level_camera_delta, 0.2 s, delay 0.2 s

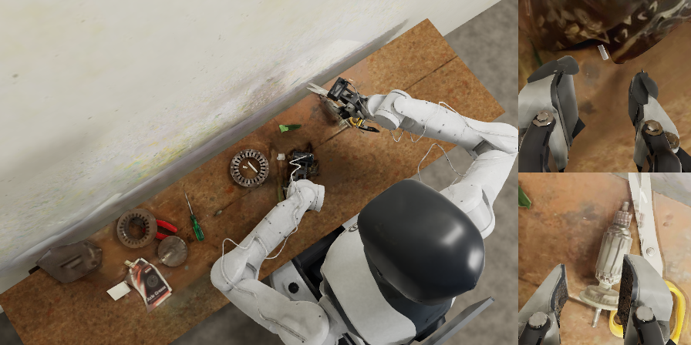R 271 1316 453, -51 79 35, 56 0 83, 37. L 147 1418 186, 4 97 26, 99 1 -16, 34. Camera 1456, 0 99 16, 100 0 0

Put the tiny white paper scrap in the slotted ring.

R500500500500500500501 L501509506500500500487
